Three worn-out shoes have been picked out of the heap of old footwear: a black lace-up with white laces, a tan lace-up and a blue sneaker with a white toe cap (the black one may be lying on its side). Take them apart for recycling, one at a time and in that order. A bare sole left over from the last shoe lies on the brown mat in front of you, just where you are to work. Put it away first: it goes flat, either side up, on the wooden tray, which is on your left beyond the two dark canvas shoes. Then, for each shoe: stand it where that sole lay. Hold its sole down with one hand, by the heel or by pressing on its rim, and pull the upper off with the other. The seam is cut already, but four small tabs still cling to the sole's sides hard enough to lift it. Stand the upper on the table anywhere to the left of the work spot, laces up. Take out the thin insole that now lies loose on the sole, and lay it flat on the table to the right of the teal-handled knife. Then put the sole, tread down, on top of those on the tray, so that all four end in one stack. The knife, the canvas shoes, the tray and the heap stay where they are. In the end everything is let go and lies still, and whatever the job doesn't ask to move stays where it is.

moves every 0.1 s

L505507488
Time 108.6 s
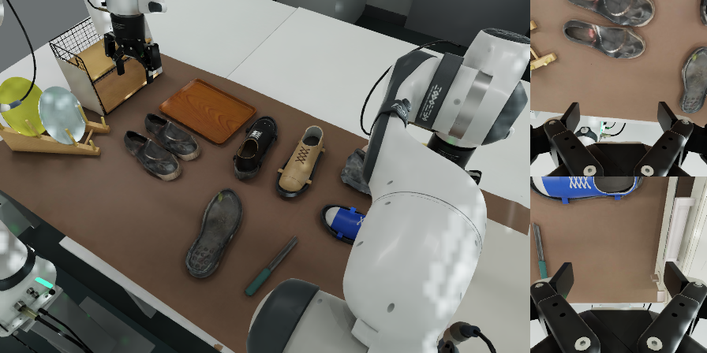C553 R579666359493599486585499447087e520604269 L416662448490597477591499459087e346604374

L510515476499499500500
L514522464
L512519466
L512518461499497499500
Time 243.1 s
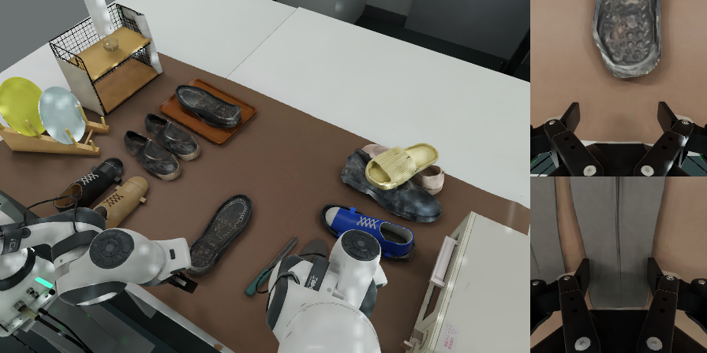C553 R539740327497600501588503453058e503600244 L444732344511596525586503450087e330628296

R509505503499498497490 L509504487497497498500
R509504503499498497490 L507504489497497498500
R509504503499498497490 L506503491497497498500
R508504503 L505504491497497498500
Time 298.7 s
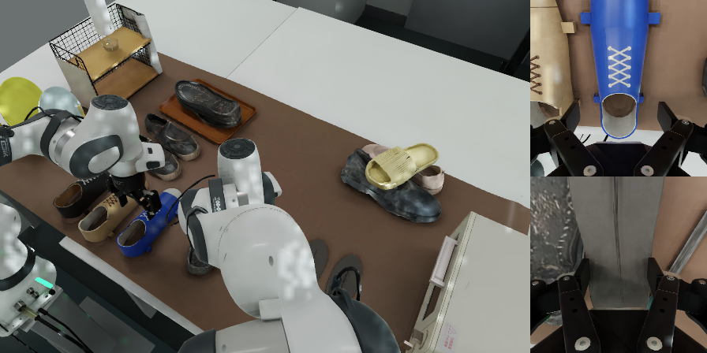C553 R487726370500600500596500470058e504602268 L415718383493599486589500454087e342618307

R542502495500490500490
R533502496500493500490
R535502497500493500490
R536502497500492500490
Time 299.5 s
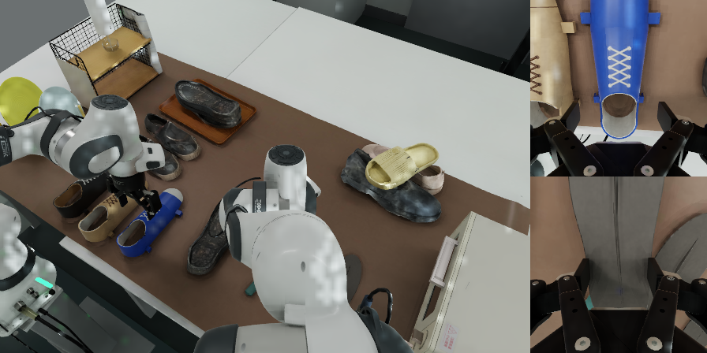C553 R509728367499600499599501486058e507602266 L415718383493599486589500454087e342618307

R542502497500491499490
R533502497500493499490
R535502497500492499490
R538503497500491499490
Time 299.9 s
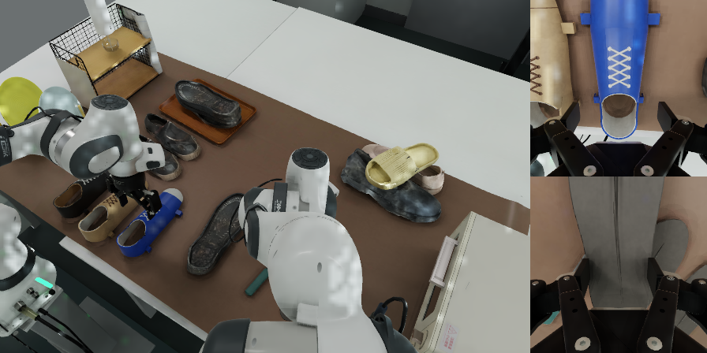C553 R521729366499600500600501495058e509602266 L415718383493599486589500454087e342618307

R544503497500490499490
R536503498500492499490
R538504499499492499490
R539505499499491499490
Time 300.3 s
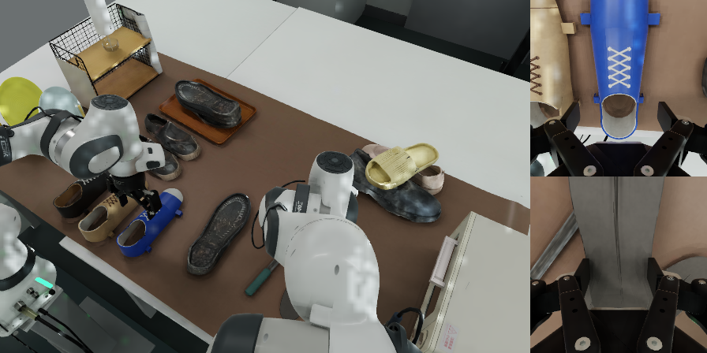C553 R533729365499600500600501503058e511602265 L415718383493599486589500454087e342618307

R544507500499490499490
R536507502499492499490
R538508503499492499490 L510501488503500499500
R540509504498491499490 L519503476506499497500
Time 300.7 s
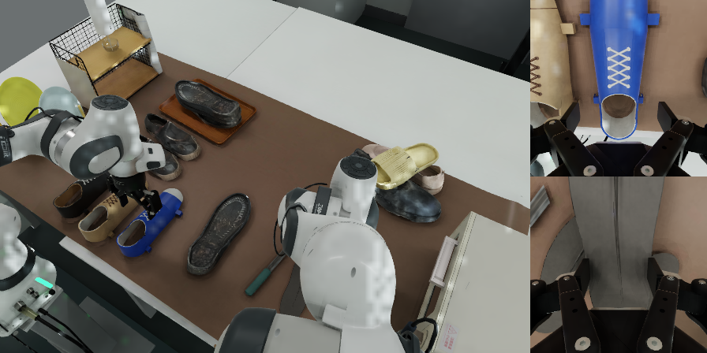C553 R544729362499600501599501512058e513602265 L416718382494599487589500454087e341619307

R546509505498490499490 L527504465509499496500
R539508507498492499490 L523503468509498497500
R541509508498492499490 L522501468511498496500
R543510508498491499490 L523500469512498495500
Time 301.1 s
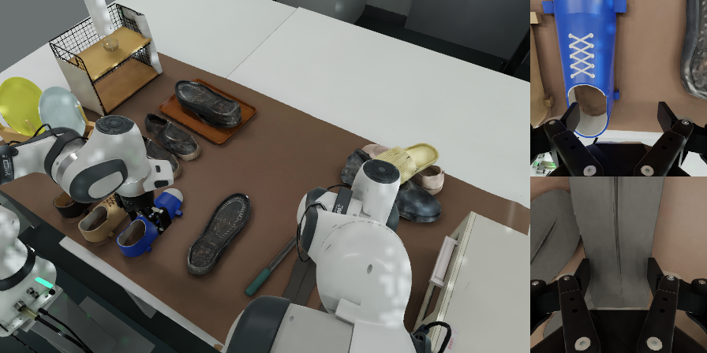C553 R555730361499600501598501521058e515602267 L424720372497600492588499453087e338621303

R548510507498490499490 L526500466513497494500
R540510507498492499490 L520500473511497496500
R540512508498492500490 L520500472511497496500e482525475
R540515508498491500490 L522500471512497495500
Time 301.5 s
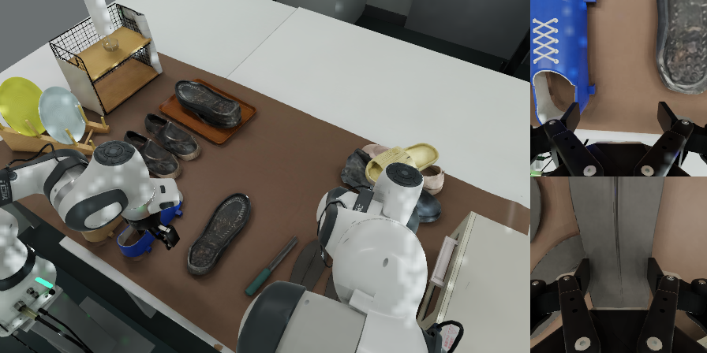C553 R565731360500600501596500528058e518603270 L430722364500600500588500453087e334625299

R544517508498490500490 L527500467512497494500
R537516508498493500490 L521500472510497495500
R527517509498496500490 L522502472511497494500
R517517510 L523504472512497493500
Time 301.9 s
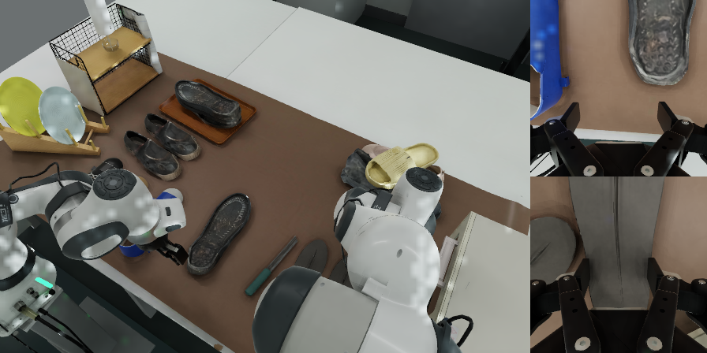C553 R576734359500600501594500535058e521605274 L438723353505599509588500453087e331629295

R511517510 L525506470513497493500
R509515509 L520505475512497494500
R508513508 L516509481510498495500
R508512508 L512511488508498496500
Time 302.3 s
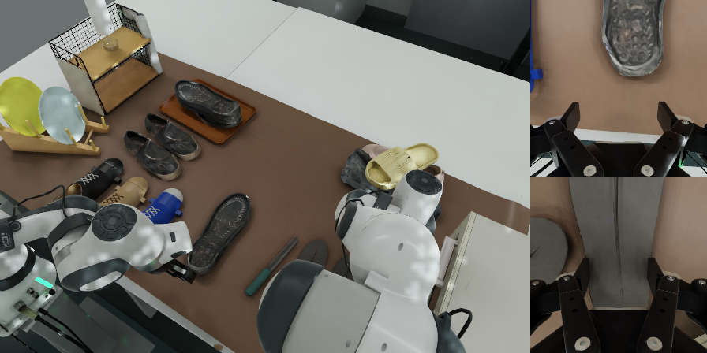C553 R577737360500600500593500536058e522606276 L444726345509598517588500453087e329635291

R507511508 L510513492506497497500
R506511508 L509512494505497497500e502516489
R506510508 L509510496504497497500e503514491
R506510508 L509508497503497497500
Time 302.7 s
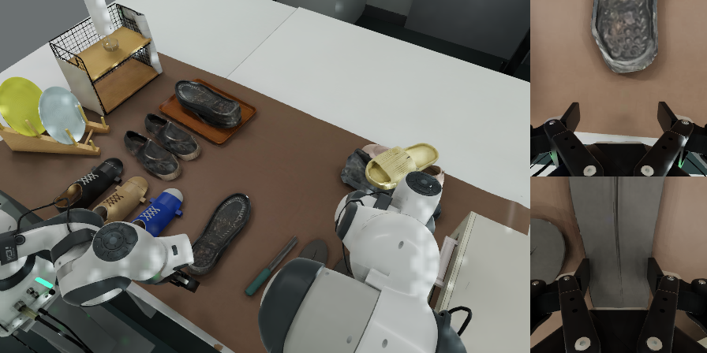C553 R577738360500600500593500536058e522607277 L445730342510597521588501453087e330637289

R506509508 L508507497502497498500
R506509508 L508507497502497498500
R506509508 L508507497502497498500
R506509508 L508507496502497498500
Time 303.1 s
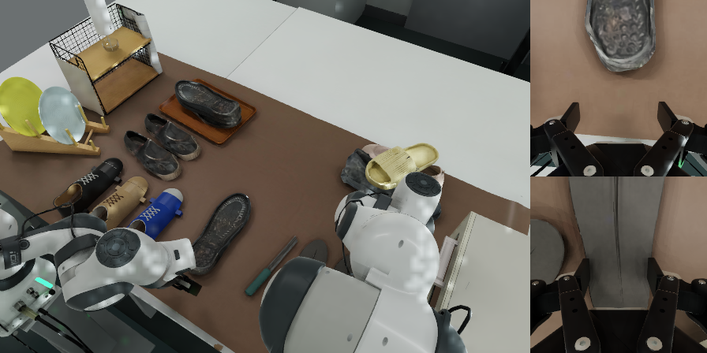C553 R577739360500600500593500536058e523607278 L446733341510597521588501453087e331637288

R506509508 L507505498502497498500
R506508507 L506502499502497498500
R506508507 L505500500502497498500
R505507507 L505499500502498498500
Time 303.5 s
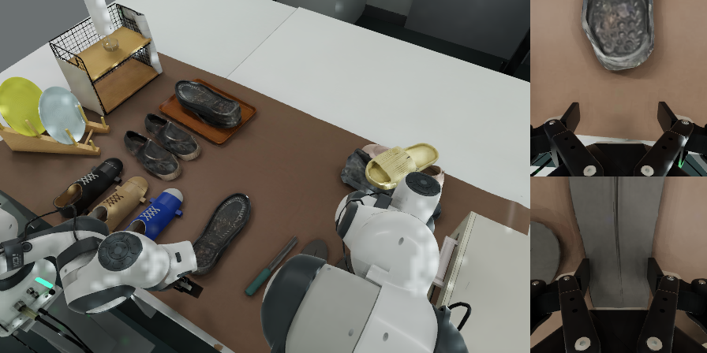C553 R578740361500600500593500536058e523608279 L446734341510597521589501454087e331638288

R504505505 L505499500502498498500
R502503503 L504499501502498498500
L504499501502498498500
R498498498 L503500502502498499500
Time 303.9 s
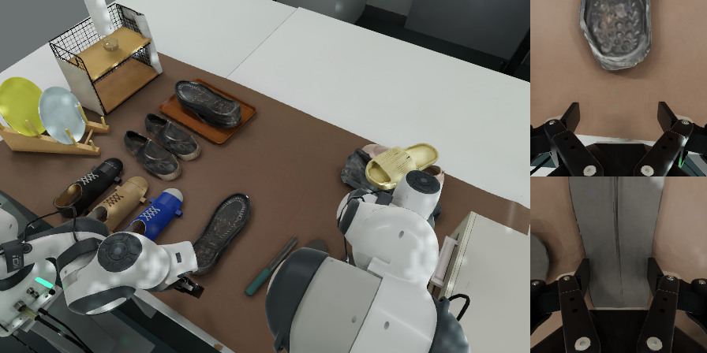C553 R579742362500600500593500536058e524609281 L447734340511597522589500455087e331639288

R497498497 L501500502
R497498497
R497498497
R497498497
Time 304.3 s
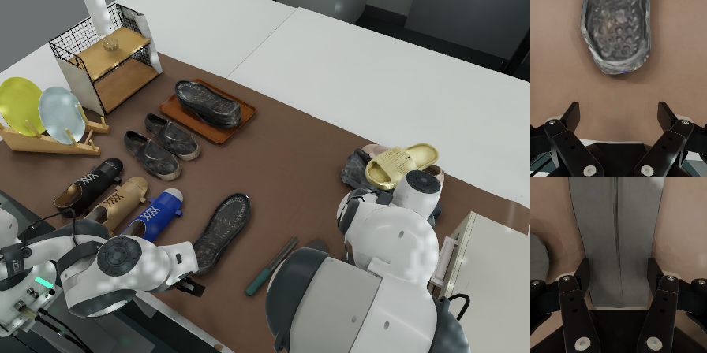C553 R579742362500600499593500536058e524609281 L448734341512596524590500456087e331641286

R497498497 L498500498
R497498497 L499500498
R498498497
R498498498
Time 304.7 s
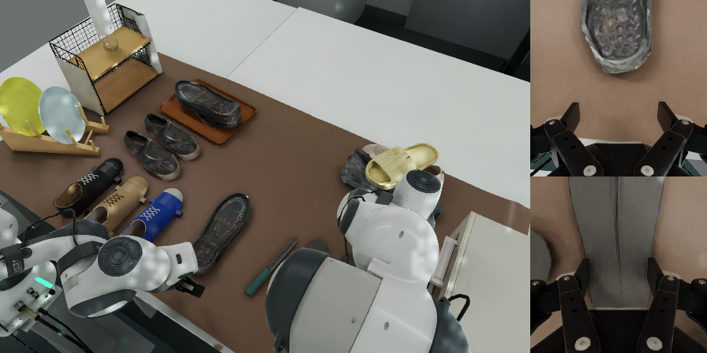C553 R579741362499600499593501536058e524609281 L448734341511596524590500456087e331641286

R499498499
R499498499
hold
hold
hold
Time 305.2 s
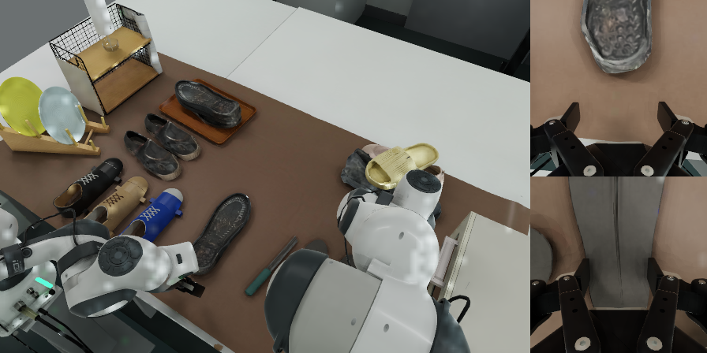C553 R579741362499600499593501536058e524609281 L448734341511596524590501456087e331641286

hold
hold
hold
hold
R501501501
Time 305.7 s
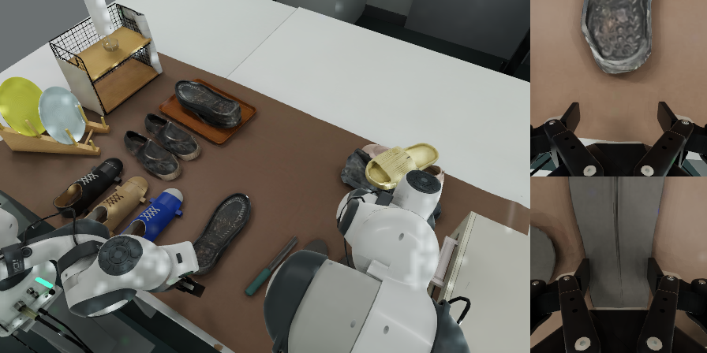C553 R578741361499600499593501536058e524608280 L448734341511596524590500456087e331641286

R501501501500500499515 L504510508
R501501501500500499515 L508521517
R501501501500500499515 L513524527
R501501501500500499511 L518523534
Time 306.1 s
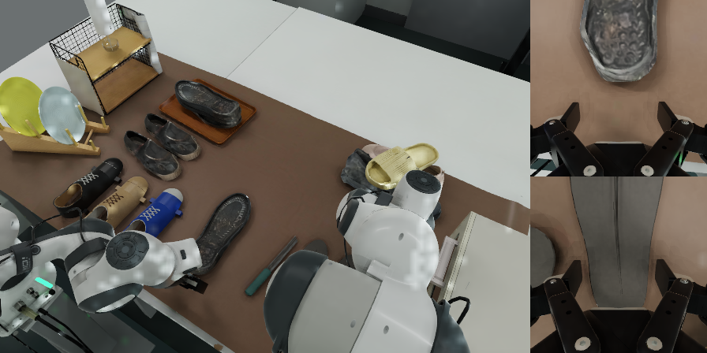C553 R578741361499600499593501536073e524608280 L449738345511597523590500457087e336641287

R501490500 L520515536
R501479500 L522508535
R499465499 L521504532500503499500
R496453496 L520503529500503499500
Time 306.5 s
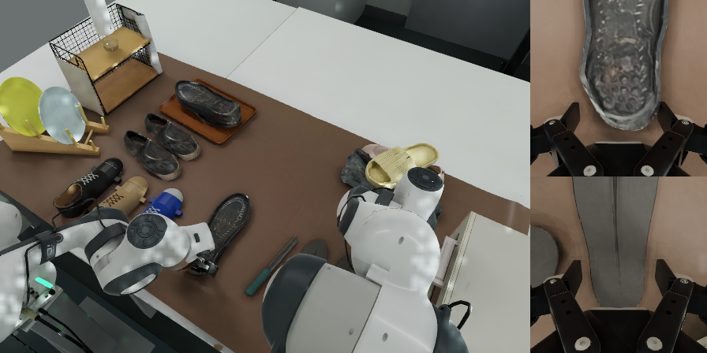C553 R578738362500600500593500536074e523608279 L454740355510597523591501458087e346641288

R496457496 L516504521501503499500
R488460490498502500500 L514504519501503499500
R480466485498504499500 L514504520501503499500
R476472482497504499500 L513504520501503499500
